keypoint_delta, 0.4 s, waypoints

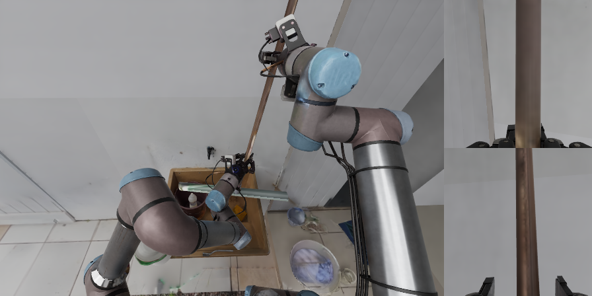R 171 222 607, -6 26 96, -99 -9 -4, 65. L 141 691 633, 52 1 85, -85 -8 52, 23. Camera 1166, 1 71 70, 100 -2 0

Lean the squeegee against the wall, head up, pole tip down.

R528516408482512510442516470 L479468501519504487480500511
